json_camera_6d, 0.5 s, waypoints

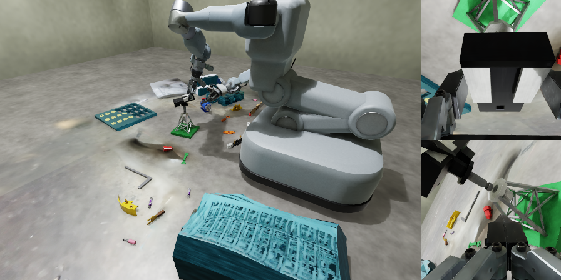R -56 -257 1494, -77 55 -33, -18 31 93, 0. L -143 -268 1389, -34 83 43, 26 53 -81, 60. Camera 770, 1 -84 -54
{"right": {"position": [-0.056, -0.257, 1.494], "rotation": [-0.614, -0.776, 0.144, -0.177, 0.313, 0.933], "gripper": 0.000}, "left": {"position": [-0.143, -0.268, 1.389], "rotation": [0.902, 0.167, 0.399, 0.260, 0.528, -0.809], "gripper": 0.060}}

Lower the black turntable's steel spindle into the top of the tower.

{"right": {"position": [-0.057, -0.256, 1.495], "rotation": [-0.614, -0.776, 0.144, -0.177, 0.313, 0.933], "gripper": 0.000}, "left": {"position": [-0.145, -0.262, 1.392], "rotation": [0.900, 0.167, 0.403, 0.264, 0.528, -0.807], "gripper": 0.019}}
